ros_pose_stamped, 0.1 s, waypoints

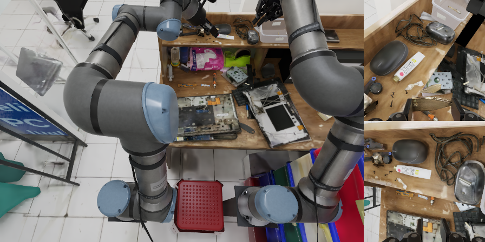R 711 -261 356, -2 46 -89, 10 -89 -46, 25. L 684 -71 324, 25 -59 -77, -84 -53 14, 52. Camera -44 33 908, 44 2 -90, 3 -100 -1
right_pose: {position: {x: 0.7112, y: -0.2611, z: 0.3558}, orientation: {x: -0.971, y: -0.049, z: -0.003, w: 0.235}}
right_gripper: {position: 0.0253}
left_pose: {position: {x: 0.6841, y: -0.0715, z: 0.3243}, orientation: {x: 0.835, y: -0.431, z: 0.262, w: 0.220}}
left_gripper: {position: 0.0522}

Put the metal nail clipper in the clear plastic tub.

right_pose: {position: {x: 0.6787, y: -0.1820, z: 0.3700}, orientation: {x: -0.943, y: -0.062, z: 0.015, w: 0.326}}
right_gripper: {position: 0.0267}
left_pose: {position: {x: 0.6638, y: -0.1130, z: 0.3416}, orientation: {x: 0.690, y: -0.588, z: 0.321, w: 0.275}}
left_gripper: {position: 0.0117}
